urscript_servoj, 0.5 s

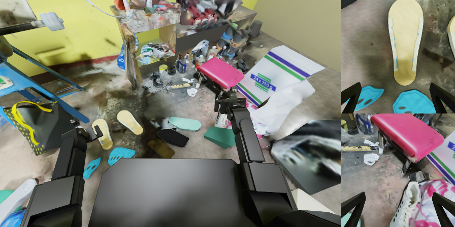R joints -5 9 -1 -86 1 1 34, 605 -279 263, 84 -10 -53, -2 -99 17, 99. L joints -3 -19 17 76 22 15 -59, 425 477 141, 27 21 -94, 58 -81 -1, 99. Torso joints 321. Base. Camera 218 25 777, 51 0 -86, 1 -100 0
servoj([-0.0891, 0.1491, -0.0206, -1.5034, 0.0209, 0.0192, 0.5852]) # right
rq_move(2) # right
servoj([-0.0556, -0.3355, 0.2933, 1.3283, 0.3802, 0.2603, -1.0270]) # left
rq_move(3) # left
set_torso([0.321])
set_base([0.000, 0.000, 0.0000])

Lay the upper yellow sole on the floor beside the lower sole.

servoj([-0.0671, -0.3350, 0.3001, 1.3673, 0.3753, 0.2607, -1.0266]) # left
rq_move(0) # left
set_base([0.000, 0.000, -0.0003])
